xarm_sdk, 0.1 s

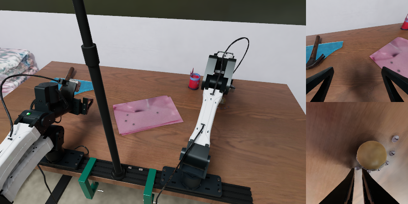R 495 -353 21, 2 0 -100, -86 -50 -2, 16. L 219 236 152, 93 -9 -35, -12 -99 -8, 91. Camera -356 -195 655, 76 16 -63, 20 -98 0
right.set_servo_cartesian([495.0, -353.1, 21.1, -179.0, -0.8, -59.7])
right.set_gripper_position(145)
left.set_servo_cartesian([218.8, 235.7, 152.2, -167.6, -69.3, -18.7])
left.set_gripper_position(850)

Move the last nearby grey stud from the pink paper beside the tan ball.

right.set_servo_cartesian([495.9, -353.1, 20.9, -179.0, -0.8, -59.7])
right.set_gripper_position(224)
left.set_servo_cartesian([218.8, 235.7, 152.4, -167.6, -69.4, -18.6])
